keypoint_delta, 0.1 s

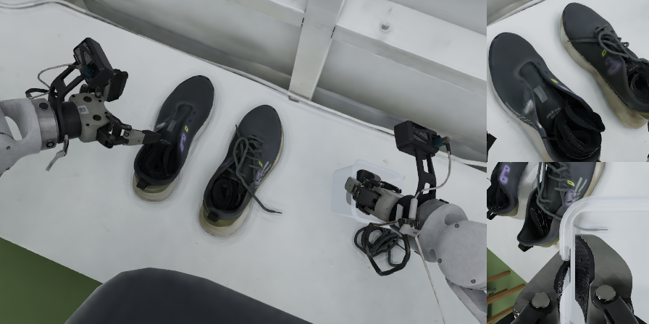R 169 792 166, -49 69 52, 79 61 -6, 2. L -164 797 292, 80 49 34, 49 -23 -84, 111. Camera 1022, 0 97 25, 100 0 0

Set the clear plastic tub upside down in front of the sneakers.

R503463490473455512458457512 L539506480508455468545459495
